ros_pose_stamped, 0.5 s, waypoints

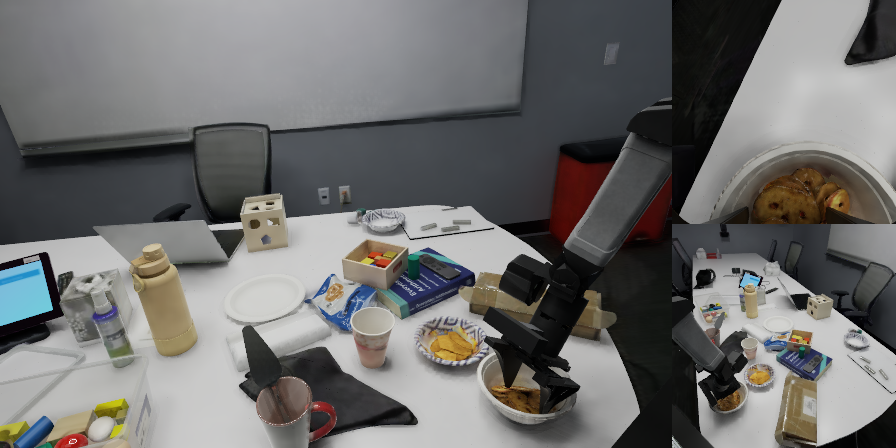R 279 89 44, 8 54 -84, 99 -15 0, 68. Camera 17 596 620, 77 -48 -41, -56 -82 -10
pose: {position: {x: 0.2795, y: 0.0895, z: 0.0442}, orientation: {x: -0.726, y: -0.626, z: -0.216, w: 0.184}}
gripper: {position: 0.0678}

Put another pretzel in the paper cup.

pose: {position: {x: 0.2800, y: 0.0900, z: 0.0309}, orientation: {x: -0.725, y: -0.627, z: -0.219, w: 0.182}}
gripper: {position: 0.0674}
